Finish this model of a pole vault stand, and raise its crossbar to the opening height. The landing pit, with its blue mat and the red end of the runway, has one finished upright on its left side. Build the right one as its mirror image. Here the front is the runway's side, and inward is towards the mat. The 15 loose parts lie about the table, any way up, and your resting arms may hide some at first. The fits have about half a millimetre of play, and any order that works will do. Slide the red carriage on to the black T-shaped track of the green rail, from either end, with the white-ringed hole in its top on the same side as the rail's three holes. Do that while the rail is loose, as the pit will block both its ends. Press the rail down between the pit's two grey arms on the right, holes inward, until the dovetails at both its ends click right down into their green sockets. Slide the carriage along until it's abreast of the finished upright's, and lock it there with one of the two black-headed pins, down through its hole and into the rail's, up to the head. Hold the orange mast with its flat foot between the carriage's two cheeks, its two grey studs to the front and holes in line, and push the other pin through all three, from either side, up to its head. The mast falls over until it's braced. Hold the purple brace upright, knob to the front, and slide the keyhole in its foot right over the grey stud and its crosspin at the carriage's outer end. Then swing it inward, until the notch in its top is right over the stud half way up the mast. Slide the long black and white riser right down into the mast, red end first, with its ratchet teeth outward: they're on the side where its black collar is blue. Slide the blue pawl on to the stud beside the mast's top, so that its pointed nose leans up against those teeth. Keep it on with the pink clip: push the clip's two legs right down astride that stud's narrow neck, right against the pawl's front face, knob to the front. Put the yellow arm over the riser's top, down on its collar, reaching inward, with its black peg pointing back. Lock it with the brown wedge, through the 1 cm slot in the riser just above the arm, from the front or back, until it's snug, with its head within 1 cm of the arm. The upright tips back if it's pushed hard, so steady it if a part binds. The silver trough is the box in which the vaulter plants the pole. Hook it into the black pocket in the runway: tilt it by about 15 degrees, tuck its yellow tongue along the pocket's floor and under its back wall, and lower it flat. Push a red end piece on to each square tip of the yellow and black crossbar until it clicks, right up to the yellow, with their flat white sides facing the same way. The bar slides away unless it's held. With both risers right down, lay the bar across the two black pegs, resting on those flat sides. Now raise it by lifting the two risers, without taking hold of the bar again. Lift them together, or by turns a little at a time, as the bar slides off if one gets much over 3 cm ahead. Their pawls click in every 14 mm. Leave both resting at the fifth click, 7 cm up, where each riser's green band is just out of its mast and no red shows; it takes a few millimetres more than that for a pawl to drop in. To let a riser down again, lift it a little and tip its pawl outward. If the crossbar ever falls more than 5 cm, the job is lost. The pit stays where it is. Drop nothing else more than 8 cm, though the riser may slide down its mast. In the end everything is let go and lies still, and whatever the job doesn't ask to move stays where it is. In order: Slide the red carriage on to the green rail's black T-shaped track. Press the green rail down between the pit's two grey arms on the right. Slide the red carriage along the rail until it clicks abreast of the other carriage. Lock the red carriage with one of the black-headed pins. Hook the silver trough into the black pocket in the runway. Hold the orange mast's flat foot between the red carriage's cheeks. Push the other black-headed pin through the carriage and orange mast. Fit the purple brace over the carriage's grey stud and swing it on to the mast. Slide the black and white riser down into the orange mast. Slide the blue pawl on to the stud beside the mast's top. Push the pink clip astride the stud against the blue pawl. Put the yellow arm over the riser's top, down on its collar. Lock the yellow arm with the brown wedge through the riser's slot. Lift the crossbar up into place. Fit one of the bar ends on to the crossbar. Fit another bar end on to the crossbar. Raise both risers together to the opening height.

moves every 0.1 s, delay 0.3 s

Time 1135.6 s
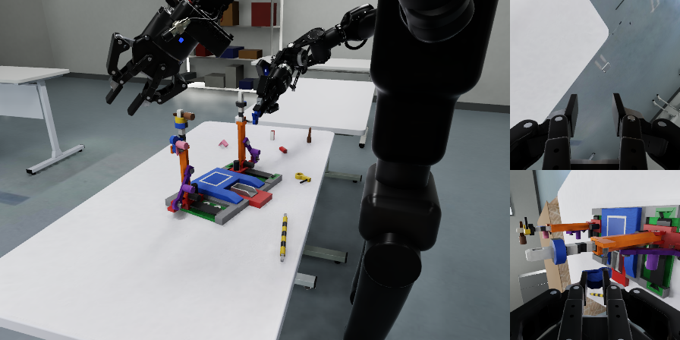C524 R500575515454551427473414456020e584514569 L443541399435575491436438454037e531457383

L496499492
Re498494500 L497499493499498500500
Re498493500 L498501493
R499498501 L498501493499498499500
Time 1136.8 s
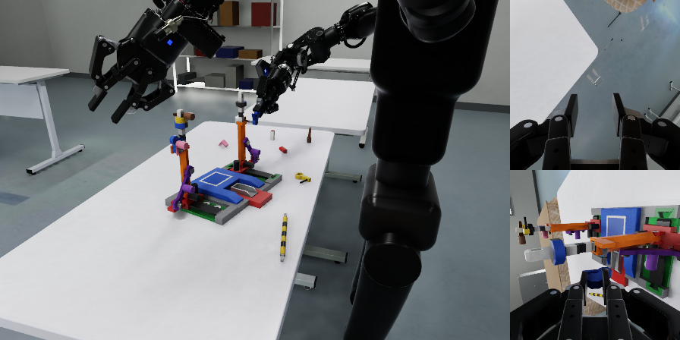C524 R500575515455552427473414456020e583512569 L440542390436575483439437452037e530455389

hold
R499500500501501500490
R498500500
R498501500502500500490
R497501500
R498500499
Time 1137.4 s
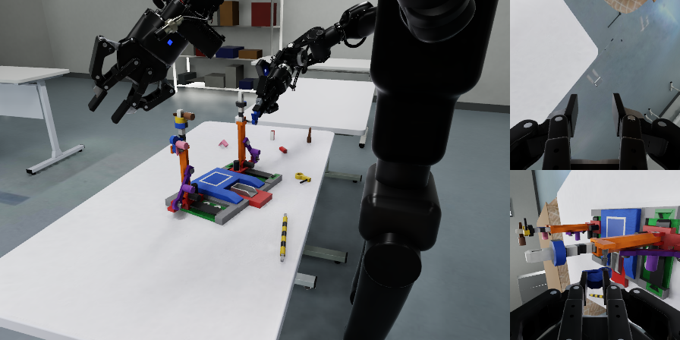C524 R500575515454552428473414456020e583512569 L440542390436575483439437452037e530455389

hold
hold
hold
hold
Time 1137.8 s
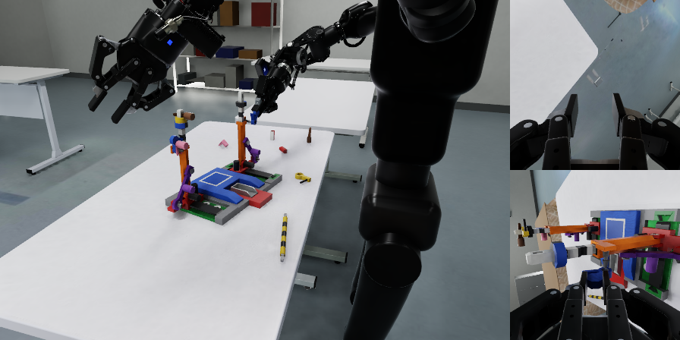C524 R499575515454553429473415454020e583512569 L440542390436575483439437452037e530455389

hold
R498501500
R498501501
R498500501
R498500501
R498500500
R498500500
hold
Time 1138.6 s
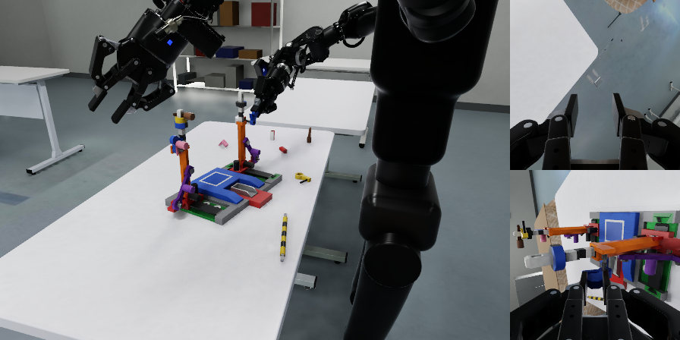C524 R498575516454553429473415454020e582512568 L440542390436575483439437452037e530455389

hold
hold
hold
R499499500
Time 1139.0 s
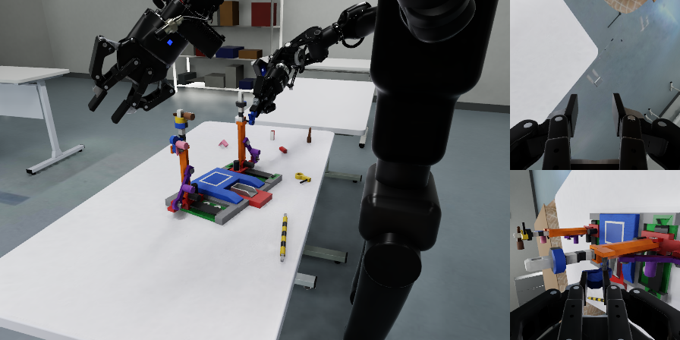C524 R498575516454553429473415454020e582512568 L440542390436575483439437452037e530455389

R498499501
hold
hold
hold
hold
